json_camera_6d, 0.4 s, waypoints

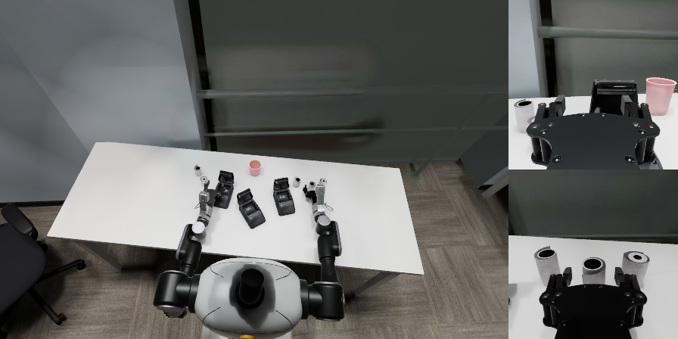R 308 94 1524, -4 -67 74, 100 -1 4, 60. L -196 75 1450, 21 -81 54, 98 19 -10, 66. Camera 1349, 3 -56 -83
{"right": {"position": [0.308, 0.094, 1.524], "rotation": [0.019, -0.742, -0.670, 0.999, -0.014, 0.044], "gripper": 0.060}, "left": {"position": [-0.196, 0.075, 1.450], "rotation": [0.017, -0.554, -0.832, 0.977, 0.185, -0.103], "gripper": 0.066}}

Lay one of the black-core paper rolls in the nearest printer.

{"right": {"position": [0.308, 0.091, 1.537], "rotation": [0.021, -0.742, -0.670, 0.999, -0.013, 0.046], "gripper": 0.020}, "left": {"position": [-0.196, 0.075, 1.450], "rotation": [0.017, -0.554, -0.832, 0.977, 0.185, -0.103], "gripper": 0.066}}
